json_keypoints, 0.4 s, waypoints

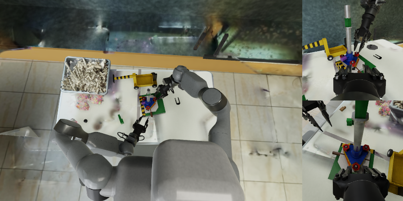R 520 17 105, -25 44 -86, 87 49 0, 33. L 360 83 145, 84 -33 -43, -37 -93 0, 37. Camera 70 47 1388, 32 0 -95, 5 -100 1
{"right": {"points": [549.1, -36.3, 208.2, 496.7, 3.8, 104.6, 542.6, 29.5, 104.7]}, "left": {"points": [258.9, 123.1, 195.6, 349.4, 56.5, 144.6, 370.4, 109.7, 144.5]}}

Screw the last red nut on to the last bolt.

{"right": {"points": [530.2, -44.0, 206.5, 492.6, 10.3, 103.0, 543.2, 21.0, 103.2]}, "left": {"points": [258.9, 122.9, 195.8, 349.4, 56.3, 144.7, 370.4, 109.8, 144.6]}}
